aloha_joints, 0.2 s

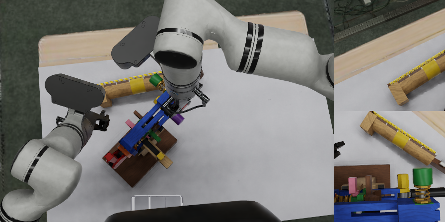R joints 85 99 -133 -70 81 93 33, 301 -34 276, -5 -3 -100, 64 -77 -1, 18. L joints -11 -120 112 117 172 94 -190, 320 160 203, 41 -6 -91, -41 -90 -12, 33. Camera 147 14 1018, 19 -2 -98, -11 -99 0
[-0.188, -2.087, 1.962, 2.044, 2.996, 1.649, -3.308, 0.53, 1.481, 1.722, -2.318, -1.217, 1.421, 1.617, 0.580, 0.28]

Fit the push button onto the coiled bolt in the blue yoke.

[-0.212, -2.125, 1.890, 1.958, 2.987, 1.655, -3.385, 0.54, 1.481, 1.722, -2.318, -1.217, 1.421, 1.617, 0.580, 0.00]
